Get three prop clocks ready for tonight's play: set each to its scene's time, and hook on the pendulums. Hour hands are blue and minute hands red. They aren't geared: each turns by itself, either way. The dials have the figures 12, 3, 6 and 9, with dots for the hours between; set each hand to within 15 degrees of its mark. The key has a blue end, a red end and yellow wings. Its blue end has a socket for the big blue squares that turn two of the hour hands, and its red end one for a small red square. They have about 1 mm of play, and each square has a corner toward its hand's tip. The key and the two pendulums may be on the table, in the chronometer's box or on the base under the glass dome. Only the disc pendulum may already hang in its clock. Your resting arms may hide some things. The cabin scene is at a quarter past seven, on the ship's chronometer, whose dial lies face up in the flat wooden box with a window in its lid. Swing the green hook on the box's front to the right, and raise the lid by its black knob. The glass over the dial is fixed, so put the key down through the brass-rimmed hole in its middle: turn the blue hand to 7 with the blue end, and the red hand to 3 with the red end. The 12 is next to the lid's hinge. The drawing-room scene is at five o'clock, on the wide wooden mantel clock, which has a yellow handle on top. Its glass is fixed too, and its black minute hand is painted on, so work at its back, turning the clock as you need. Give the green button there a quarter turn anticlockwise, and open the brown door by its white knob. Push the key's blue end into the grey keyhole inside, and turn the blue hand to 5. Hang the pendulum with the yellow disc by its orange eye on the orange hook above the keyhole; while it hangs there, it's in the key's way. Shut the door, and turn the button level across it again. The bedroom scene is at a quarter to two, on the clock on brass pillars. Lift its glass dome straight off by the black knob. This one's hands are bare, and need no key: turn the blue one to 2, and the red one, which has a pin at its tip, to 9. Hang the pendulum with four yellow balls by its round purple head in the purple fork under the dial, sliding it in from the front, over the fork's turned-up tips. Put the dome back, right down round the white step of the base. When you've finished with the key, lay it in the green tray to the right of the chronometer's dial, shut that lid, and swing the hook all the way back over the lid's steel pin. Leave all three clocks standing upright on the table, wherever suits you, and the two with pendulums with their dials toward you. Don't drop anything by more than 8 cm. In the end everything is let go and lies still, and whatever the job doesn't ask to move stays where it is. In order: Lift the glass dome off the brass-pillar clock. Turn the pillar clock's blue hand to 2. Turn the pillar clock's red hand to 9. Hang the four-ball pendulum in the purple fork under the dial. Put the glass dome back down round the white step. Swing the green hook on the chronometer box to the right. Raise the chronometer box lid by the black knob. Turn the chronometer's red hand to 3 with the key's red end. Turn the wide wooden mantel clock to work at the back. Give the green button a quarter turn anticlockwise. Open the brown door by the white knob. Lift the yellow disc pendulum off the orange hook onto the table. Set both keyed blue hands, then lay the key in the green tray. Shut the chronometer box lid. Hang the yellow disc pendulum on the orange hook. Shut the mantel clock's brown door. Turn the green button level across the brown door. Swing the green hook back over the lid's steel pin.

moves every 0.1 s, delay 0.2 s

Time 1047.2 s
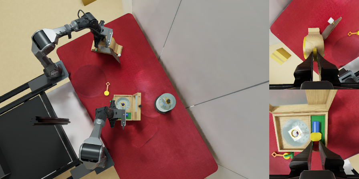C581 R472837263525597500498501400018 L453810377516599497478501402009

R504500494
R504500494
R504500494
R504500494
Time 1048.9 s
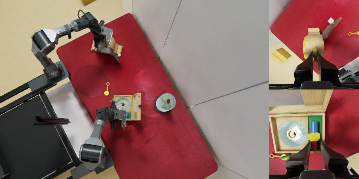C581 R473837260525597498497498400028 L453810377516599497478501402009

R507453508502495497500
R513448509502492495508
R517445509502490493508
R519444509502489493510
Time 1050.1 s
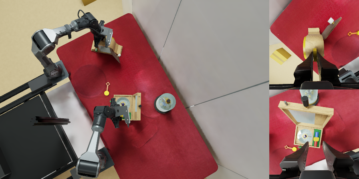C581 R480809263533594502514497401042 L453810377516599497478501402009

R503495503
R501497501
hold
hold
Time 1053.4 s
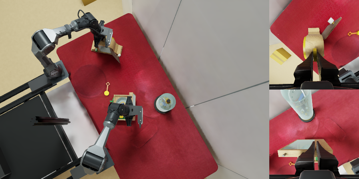C581 R498809265539592499497500400003 L453810377516599497478501402009

R453526499498501505500
R456531498498501505500
R461535499498501505500
R467536499498501505500
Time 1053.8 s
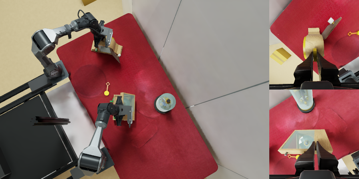C581 R484813266537593499497500400003 L453810377516599497478501402009

R475531499498500504500
R480528498499500503500
R484526498499500503500
R486525498498500503500
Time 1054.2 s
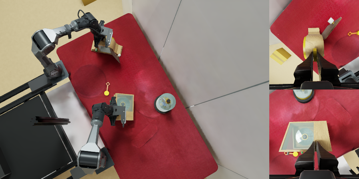C581 R475821266534594499497500400003 L453810377516599497478501402009

R489521498
R491519498
R492518498
R493517497
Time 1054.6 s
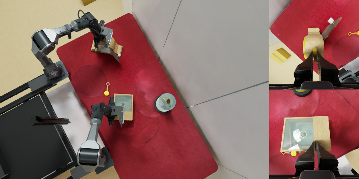C581 R473826266532595498496499400003 L453810377516599497478501402009

R493517498
R493517498500499501500
R493515498
R494512498
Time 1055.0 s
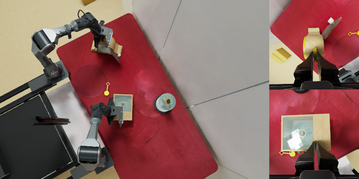C581 R472829266532595498496499400003 L453810377516599497478501402009

R495509498
R496508497
R496508497
R497507497
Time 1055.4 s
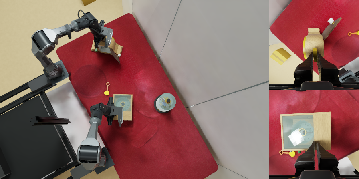C581 R471830266532595500497501400003 L453810377516599497478501402009

R498505497
R498505497
R498505497
R496491497
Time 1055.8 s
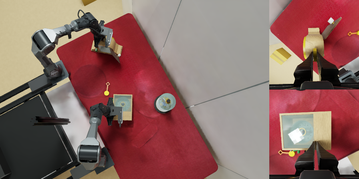C581 R471831266532595500497501400003 L453810377516599497478501402009

R494477497499501501500
R492475505498494502500
R493474516498488503500
R494477524499482504506
R494479526499479504506
R494481526498478504505
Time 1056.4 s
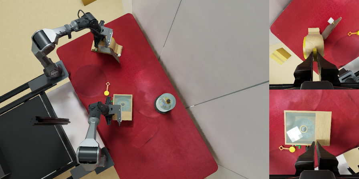C581 R468825269530596500508497400005 L453810377516599497478501402009

R494482526498477504500
R494481526498477503500
R493481525499477503500
R493485525498477503505
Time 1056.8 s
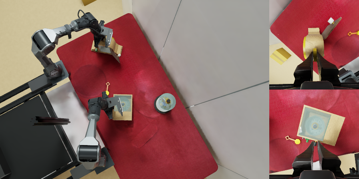C581 R465821278525597504534496406010 L453810377516599497478501402009

R493489524497477504505
R493495523496477504500
R493498523496478504500
R493500523496478504500
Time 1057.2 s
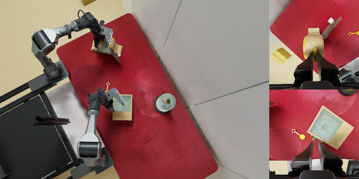C581 R463820285521598506554494416014 L453810377516599497478501402009

R494500523496478504500
R494500522497477504506
R494501521497477504506
R493502521498477504505
